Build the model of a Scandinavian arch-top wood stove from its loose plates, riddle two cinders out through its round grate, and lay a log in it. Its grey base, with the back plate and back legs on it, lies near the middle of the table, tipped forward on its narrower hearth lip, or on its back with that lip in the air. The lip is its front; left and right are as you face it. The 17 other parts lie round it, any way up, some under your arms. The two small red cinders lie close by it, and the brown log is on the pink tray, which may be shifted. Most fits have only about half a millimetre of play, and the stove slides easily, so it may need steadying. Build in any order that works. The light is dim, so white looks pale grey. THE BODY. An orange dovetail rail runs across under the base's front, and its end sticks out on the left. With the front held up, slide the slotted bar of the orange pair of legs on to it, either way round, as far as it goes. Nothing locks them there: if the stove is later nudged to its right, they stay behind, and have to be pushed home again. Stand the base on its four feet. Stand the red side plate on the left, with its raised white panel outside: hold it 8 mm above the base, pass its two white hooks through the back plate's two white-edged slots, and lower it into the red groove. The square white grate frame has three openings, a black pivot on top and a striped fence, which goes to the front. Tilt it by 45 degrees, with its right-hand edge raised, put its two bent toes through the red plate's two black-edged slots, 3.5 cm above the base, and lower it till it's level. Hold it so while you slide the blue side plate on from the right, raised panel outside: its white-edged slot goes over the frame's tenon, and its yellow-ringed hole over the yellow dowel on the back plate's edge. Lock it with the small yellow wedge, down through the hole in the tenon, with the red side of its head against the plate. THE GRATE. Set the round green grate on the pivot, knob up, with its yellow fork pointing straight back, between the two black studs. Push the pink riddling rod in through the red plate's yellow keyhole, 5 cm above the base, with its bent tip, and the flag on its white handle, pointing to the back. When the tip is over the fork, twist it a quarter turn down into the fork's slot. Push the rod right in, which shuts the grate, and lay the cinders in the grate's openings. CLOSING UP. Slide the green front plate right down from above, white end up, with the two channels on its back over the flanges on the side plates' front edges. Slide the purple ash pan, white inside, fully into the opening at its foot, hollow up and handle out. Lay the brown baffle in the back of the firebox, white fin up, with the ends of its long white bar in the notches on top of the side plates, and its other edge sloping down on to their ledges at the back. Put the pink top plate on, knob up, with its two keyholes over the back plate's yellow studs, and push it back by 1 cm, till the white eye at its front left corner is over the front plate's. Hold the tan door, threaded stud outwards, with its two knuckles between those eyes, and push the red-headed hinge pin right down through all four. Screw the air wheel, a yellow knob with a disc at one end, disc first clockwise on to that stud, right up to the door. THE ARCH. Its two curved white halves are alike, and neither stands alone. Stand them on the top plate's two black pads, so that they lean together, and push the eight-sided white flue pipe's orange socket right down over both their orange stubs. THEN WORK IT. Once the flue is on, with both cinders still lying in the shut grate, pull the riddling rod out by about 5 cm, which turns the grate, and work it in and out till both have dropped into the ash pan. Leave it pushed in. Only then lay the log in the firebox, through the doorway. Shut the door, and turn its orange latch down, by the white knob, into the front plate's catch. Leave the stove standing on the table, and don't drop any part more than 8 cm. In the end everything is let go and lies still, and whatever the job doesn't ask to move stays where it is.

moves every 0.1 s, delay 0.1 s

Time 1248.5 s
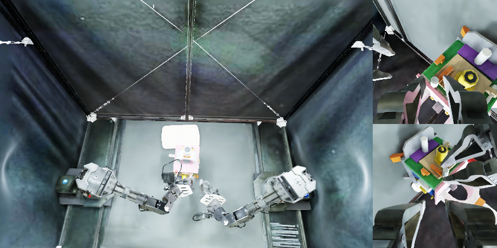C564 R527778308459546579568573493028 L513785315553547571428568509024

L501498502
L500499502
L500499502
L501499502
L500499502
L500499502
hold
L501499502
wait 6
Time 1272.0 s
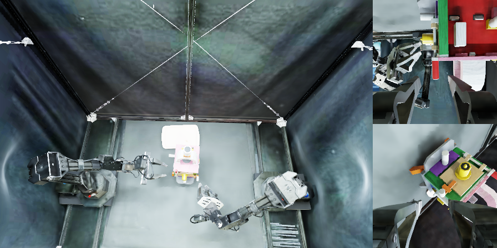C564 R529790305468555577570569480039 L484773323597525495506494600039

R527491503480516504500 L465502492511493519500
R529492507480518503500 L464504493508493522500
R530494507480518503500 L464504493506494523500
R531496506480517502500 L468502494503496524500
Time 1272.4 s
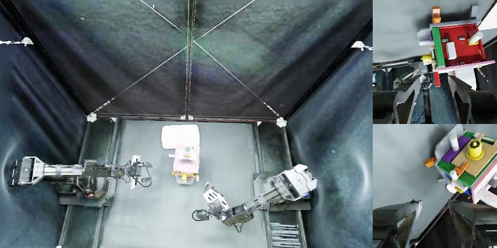C564 R537787304480571568561563452039 L470776321587549508501482598039

R531496506480517502500 L472498494499497524500
R530496506480517502500 L476496493496497523500
R529496506480517502500 L479496493496497523500
R530497505481517502500 L482495494496498523500
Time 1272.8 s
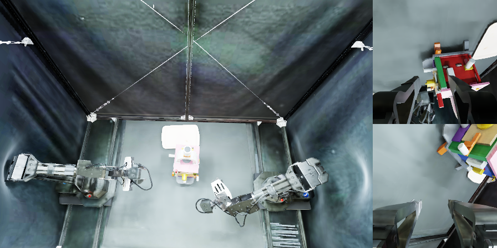C564 R547785305491585552546550427039 L457779319567573512502482598039

R530497504481517502500 L483496495497498524500
R529497503480517502500 L485495495496498523500
R529497504480517502500 L486495496496498523500
R529497504480517502500 L487496496495498523500
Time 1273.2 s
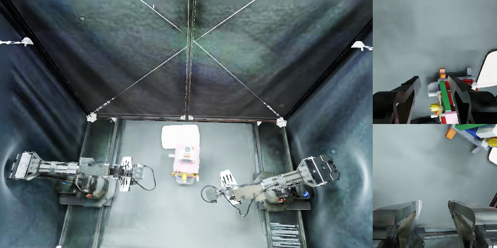C564 R558782306498596529525529408039 L448780317537592508505489599039

R529498503480517502500 L488496497494498523500
R526499502483515501500 L491495499495497520500
R521499501485512501500 L494495500496497516500
R517500501488509500500 L497495500496498512500
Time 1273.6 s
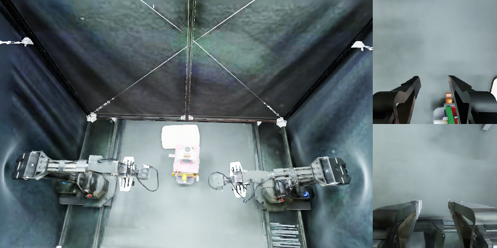C564 R566779307499600510507510401039 L442780315510599503505497600039

R514501501490508500500 L499495501497499510500
R510501500493506500500 L501495502498499507500
R508502500494505500500 L502495501498499504500
R505503499496503500500 L504494502
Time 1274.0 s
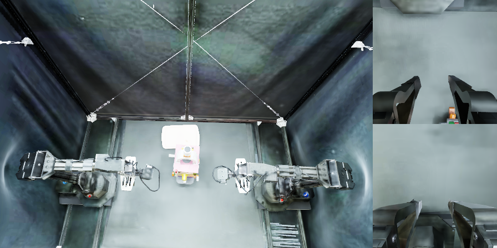C564 R569778308498600501499501400039 L439781314498600499505501600039

R503503499 L506495503
R502503499 L506495503
R501503499 L507495502
R501503500 L506495502
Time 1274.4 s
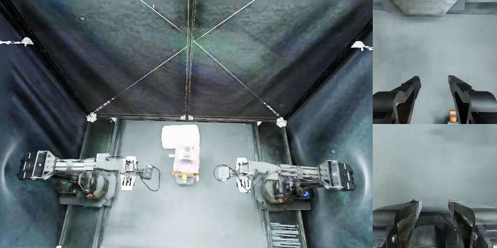C564 R570778308498600499497499400039 L439780314497600498504502600039

R501503500 L506495503
R501503500 L506495503
R500503499 L506495503
R501503500 L506495503
R500503499 L506495503
R501503500 L506495503
R500503499 L506495503
R500503499 L505496502
R500503499 L503498501
R501503500
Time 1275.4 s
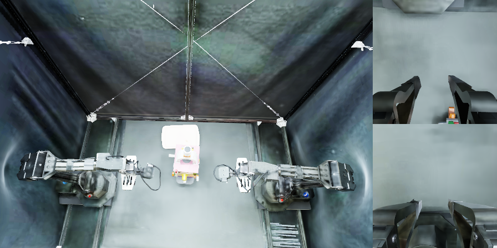C564 R570778308498600499497499400039 L440779315499600498504502600039

R500503499
R500503499
R500503499
R500503499
R501503500
R500503499
R500503499
R500503499
R500503499
R501503500
R501503500
R501503500
R500503500
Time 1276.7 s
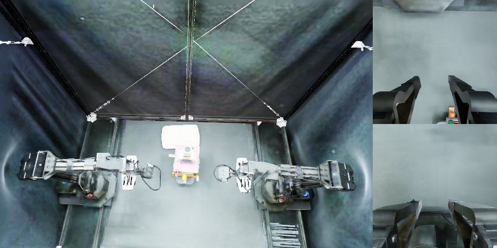C564 R570778307498600499497499400039 L440779315499600498504502600039

done
